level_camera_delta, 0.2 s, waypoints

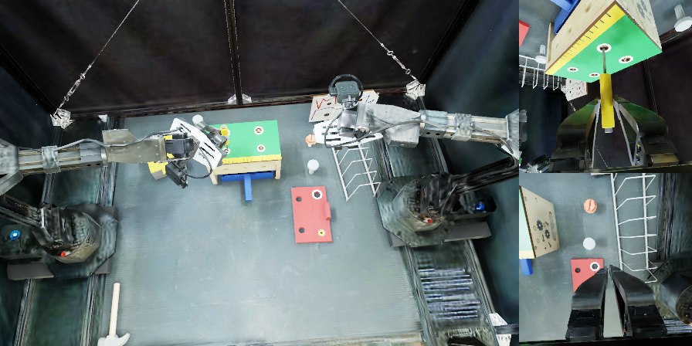R 188 772 440, -1 95 31, 100 -1 6, 0. L -104 764 462, 45 71 54, -76 -1 65, 16. Camera 983, -1 91 42, 100 2 0

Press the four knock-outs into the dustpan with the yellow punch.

R499499501500500500500 L496490500499500500484
